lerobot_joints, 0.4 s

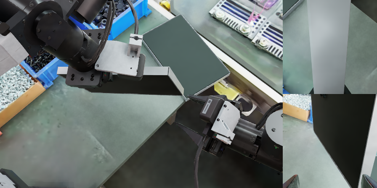R joints 53 43 15 13 -7 -15, 169 -56 183, 49 84 -25, 87 -44 23, 57. L joints -37 88 87 -74 9 59, 240 99 213, 11 -27 -96, -98 10 -14, 16. Camera -4 -1 697, 38 6 -92, 2 -100 -6
{"right_j1.pos": 52.8, "right_j2.pos": 42.8, "right_j3.pos": 14.9, "right_j4.pos": 13.5, "right_j5.pos": -6.6, "right_j6.pos": -15.3, "right_grip.pos": 58, "left_j1.pos": -36.7, "left_j2.pos": 88.4, "left_j3.pos": 87.3, "left_j4.pos": -74.3, "left_j5.pos": 8.8, "left_j6.pos": 59.3, "left_grip.pos": 16}

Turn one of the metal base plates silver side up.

{"right_j1.pos": 52.9, "right_j2.pos": 43.2, "right_j3.pos": 15.0, "right_j4.pos": 13.8, "right_j5.pos": -6.5, "right_j6.pos": -15.3, "right_grip.pos": 58, "left_j1.pos": -36.8, "left_j2.pos": 88.5, "left_j3.pos": 87.2, "left_j4.pos": -74.3, "left_j5.pos": 8.9, "left_j6.pos": 80.8, "left_grip.pos": 0}
